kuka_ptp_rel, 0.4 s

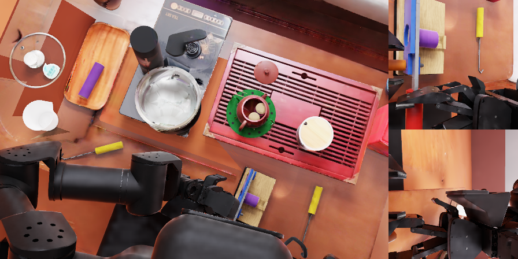R joints 16 -49 64 -85 -6 -42 10, 83 -52 94, 20 95 -24, 98 -21 0, 42. L joints -23 39 -87 -118 8 39 -24, 154 -49 67, -13 -63 -77, -98 20 0, 38. Camera 156 37 1252, 15 3 -99, 21 -98 0

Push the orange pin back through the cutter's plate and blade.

R: GRIP(42.0)
L: PTP_REL {A1 -0.49, A2 1.52, A3 0.65, A4 -3.72, A5 0.65, A6 2.19, A7 -0.36}
L: GRIP(40.2)
